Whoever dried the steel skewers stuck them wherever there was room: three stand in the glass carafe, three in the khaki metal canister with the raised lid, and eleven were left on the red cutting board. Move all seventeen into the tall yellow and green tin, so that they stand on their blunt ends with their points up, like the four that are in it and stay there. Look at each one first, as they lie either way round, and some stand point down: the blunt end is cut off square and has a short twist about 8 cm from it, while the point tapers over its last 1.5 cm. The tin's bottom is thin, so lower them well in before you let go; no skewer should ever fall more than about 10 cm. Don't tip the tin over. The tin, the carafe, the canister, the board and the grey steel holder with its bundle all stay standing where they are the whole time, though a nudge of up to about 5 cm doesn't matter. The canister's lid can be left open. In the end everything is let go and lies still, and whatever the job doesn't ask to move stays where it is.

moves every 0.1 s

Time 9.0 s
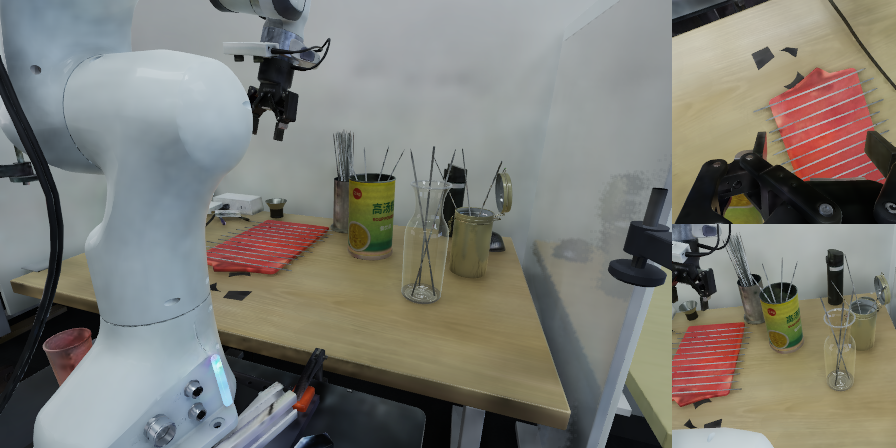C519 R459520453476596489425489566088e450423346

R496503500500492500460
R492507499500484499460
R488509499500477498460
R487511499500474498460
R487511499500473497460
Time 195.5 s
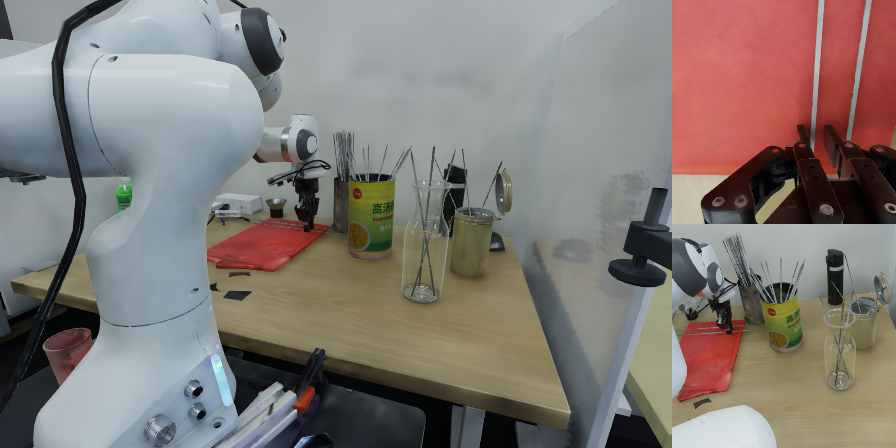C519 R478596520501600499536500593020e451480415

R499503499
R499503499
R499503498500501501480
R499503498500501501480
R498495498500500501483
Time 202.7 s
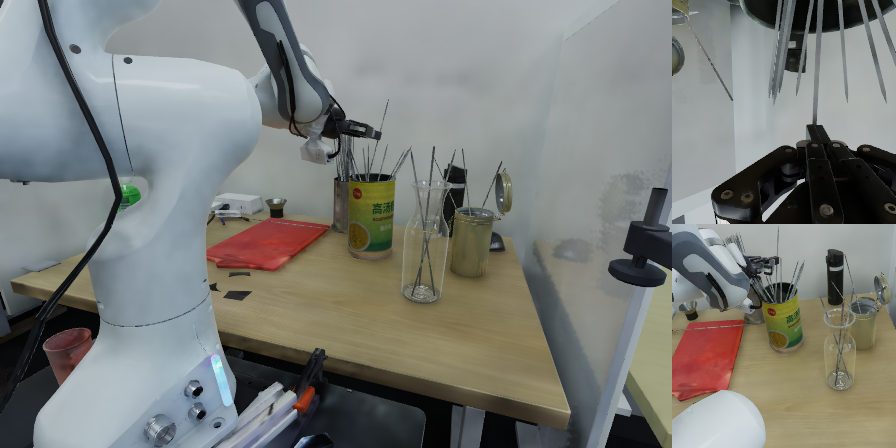C519 R529521485585526546453499588003e451429368

R500526504
R501521505
R501518505
R502515504
R502512505
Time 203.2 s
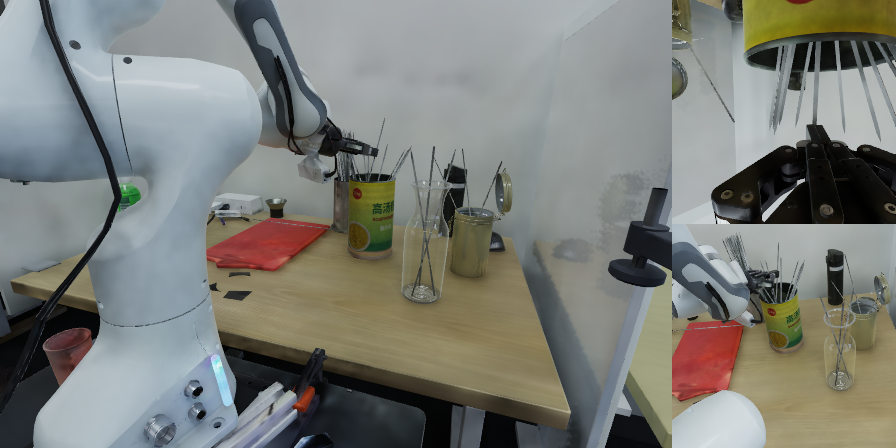C519 R527530484585526546453500588003e448432374

R503509505
R503507505
R503505505
R503505505
R502505505
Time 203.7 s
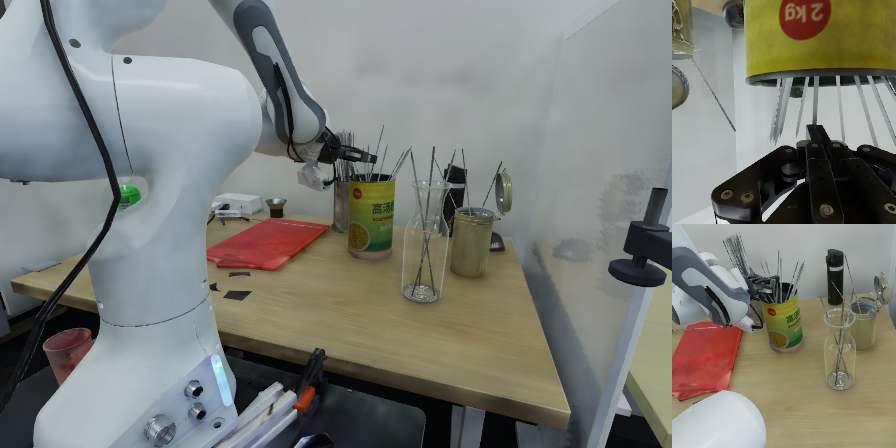C519 R526534484585526546453500588003e446433377

R503503505
R503501505
R504498506
R504497506
R504496506
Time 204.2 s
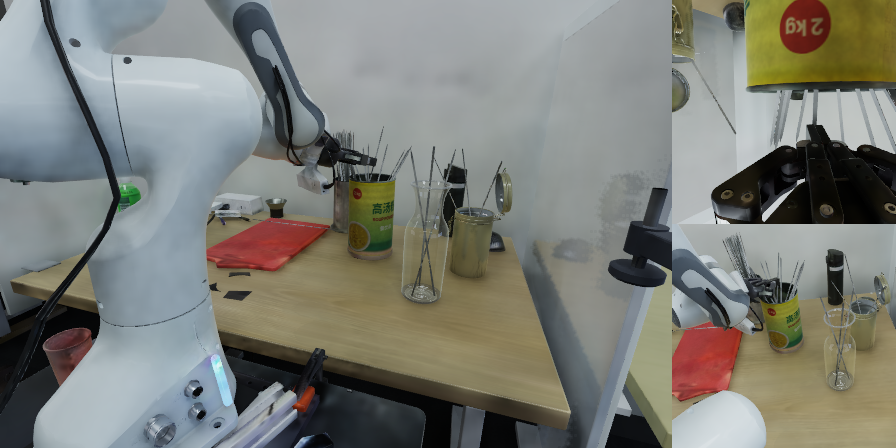C519 R526536484585526545453500588003e446434378

R504496506
R503497506
R502497505
R501499504
R500500503
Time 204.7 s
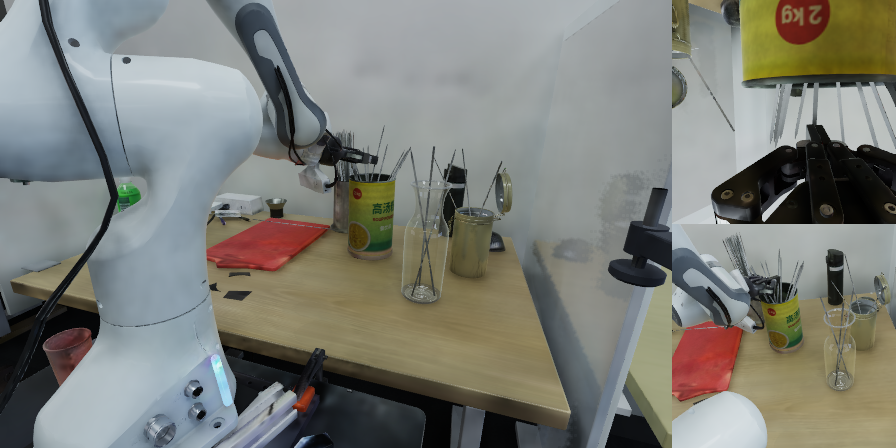C519 R527535485586524546453499588003e446434378

hold
hold
hold
hold
hold
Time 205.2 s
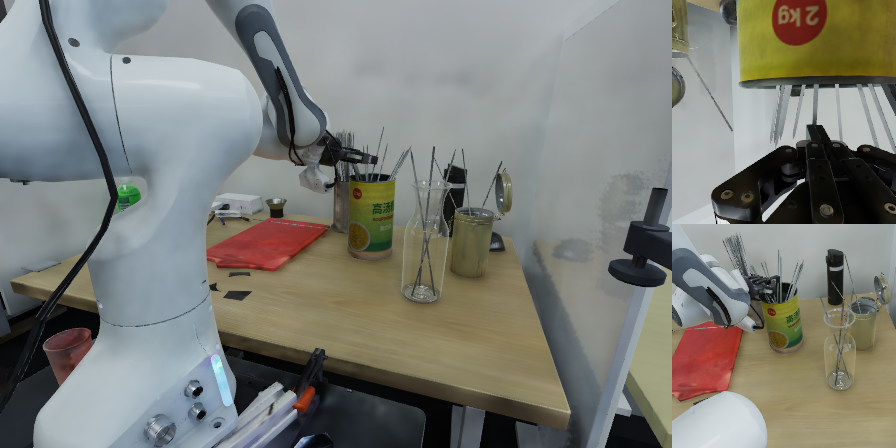C519 R527535485586524546453500588003e446434379

R499500499500500500517
R499500498500500500517
R489496493500501501515
R479492487500501502507
R465490483499505509500
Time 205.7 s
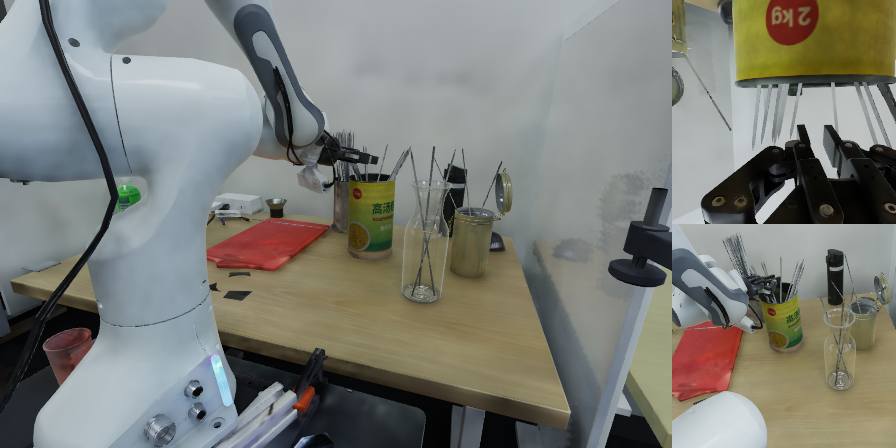C519 R525534486585524546453499588020e446434378

R455489478498509515500
R461490479497508514500
R461496485497508517500
R462505489496509519500
R462516500496510522500
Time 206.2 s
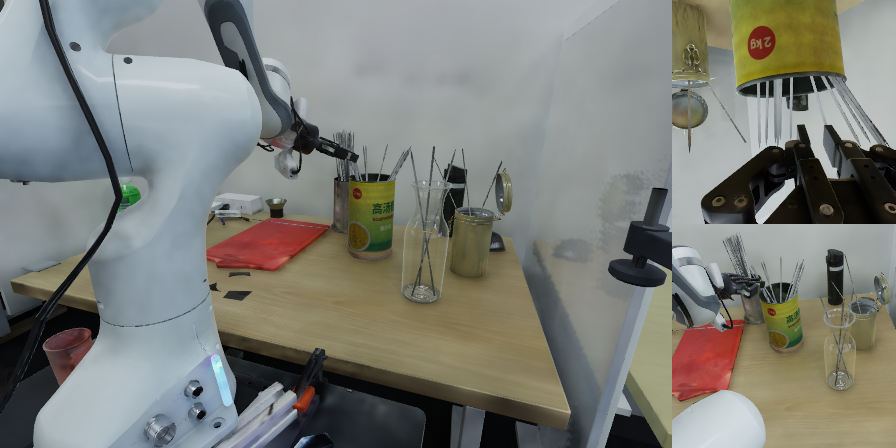C519 R512533483584541535465491593020e446430372

R461522513496509522500
R469521519497507518500
R473525525497507517500
R476530529497508517500
R479531530497507516500
